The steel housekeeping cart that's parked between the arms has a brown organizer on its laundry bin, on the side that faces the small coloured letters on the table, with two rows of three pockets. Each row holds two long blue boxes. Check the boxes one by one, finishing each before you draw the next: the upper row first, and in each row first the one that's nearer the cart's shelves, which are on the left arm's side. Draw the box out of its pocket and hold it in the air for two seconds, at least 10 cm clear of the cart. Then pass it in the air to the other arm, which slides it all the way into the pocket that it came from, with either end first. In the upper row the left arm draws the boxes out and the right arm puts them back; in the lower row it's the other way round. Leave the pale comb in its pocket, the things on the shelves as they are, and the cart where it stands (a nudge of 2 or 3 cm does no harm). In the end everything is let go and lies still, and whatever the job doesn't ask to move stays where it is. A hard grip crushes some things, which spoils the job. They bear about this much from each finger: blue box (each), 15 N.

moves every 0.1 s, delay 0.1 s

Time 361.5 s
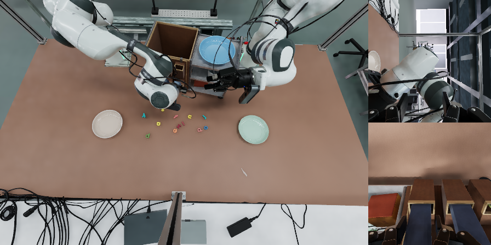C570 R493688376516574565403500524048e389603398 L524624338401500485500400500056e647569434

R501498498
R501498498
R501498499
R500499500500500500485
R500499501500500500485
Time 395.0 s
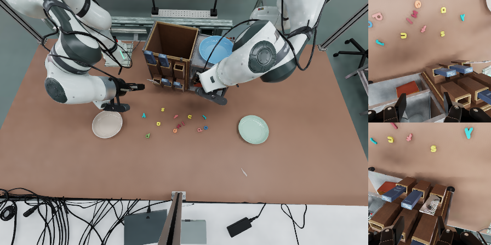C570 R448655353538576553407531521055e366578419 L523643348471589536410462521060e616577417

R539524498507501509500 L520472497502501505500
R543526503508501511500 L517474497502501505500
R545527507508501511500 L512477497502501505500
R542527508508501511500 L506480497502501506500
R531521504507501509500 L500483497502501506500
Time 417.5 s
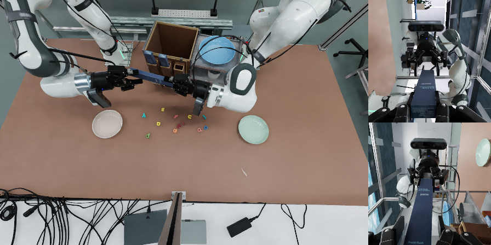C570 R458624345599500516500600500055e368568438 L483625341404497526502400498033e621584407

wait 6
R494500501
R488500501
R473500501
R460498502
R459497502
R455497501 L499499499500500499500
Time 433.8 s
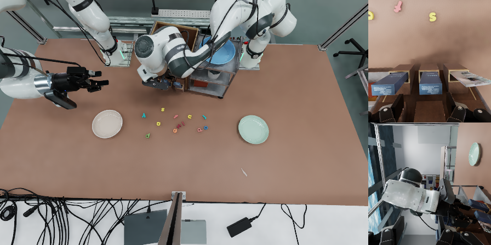C570 R422624343599500515500600500056e360568437 L477673378507594532403499523068e574607415

L500485480503497509500
L506481473504496512500
L509481475505496511500
L513485479505496509500
L512489485504497507500
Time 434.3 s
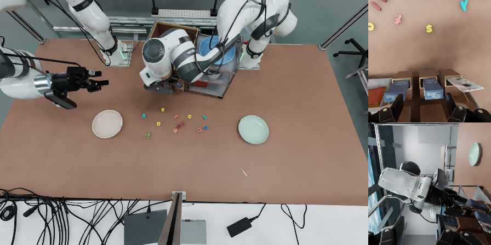C570 R422624343599500515500600500056e360568437 L478667368496594533403489520068e578605412

L508493490504498506500
L505495493503498506500
L503496495503498505500
L502496496503499505500
L501496500503499504500
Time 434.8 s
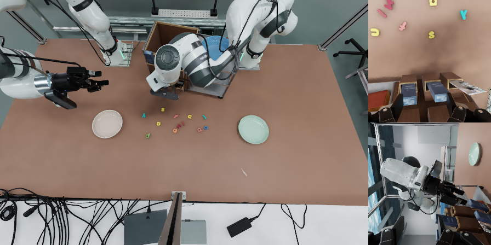C570 R422624343599500515500600500056e360568437 L483665361490594534403484517068e584601410

L500496499503499504500
L500496499503499503500
L500496498503499504500
L500496497503499504500
L499497499503499504500
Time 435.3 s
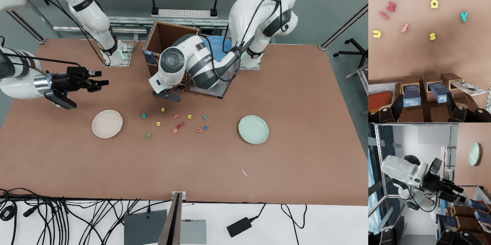C570 R422624343599500515500600500056e360568437 L485665359489593534403482517068e585599409

L498497501503499503500
L496497503503499503500
L495497504503499502500
L495497504503500502500
L495497504502500502500
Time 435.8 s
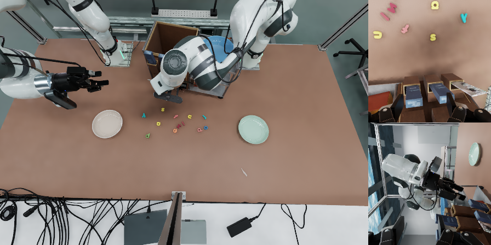C570 R422624343599500515500600500056e360568437 L485665359488593535403481516068e586599409

L496498502
L498498501
hold
hold
L500500498
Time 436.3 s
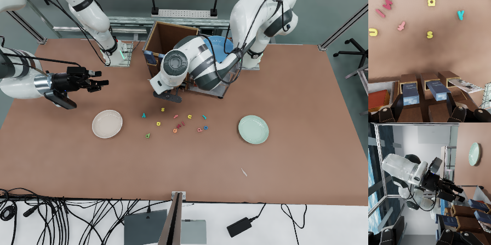C570 R422624343599500515500600500056e360568437 L484664360486592537404479516068e586599409

L500500498
hold
hold
hold
hold
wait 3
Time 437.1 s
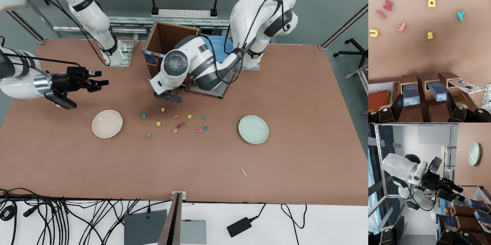C570 R422624343599500515500600500056e360568437 L484664359486592536404479516068e586599409

hold
hold
hold
hold
hold
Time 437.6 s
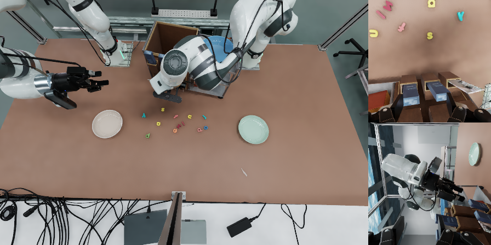C570 R422624343599500515500600500056e360568437 L484664359486592536404479516068e586599409

hold
hold
hold
hold
hold
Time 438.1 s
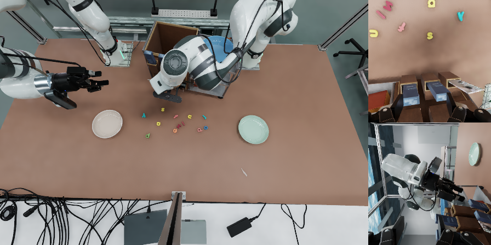C570 R422624343599500515500600500056e360568437 L484664359486592536404479516068e586599409

done
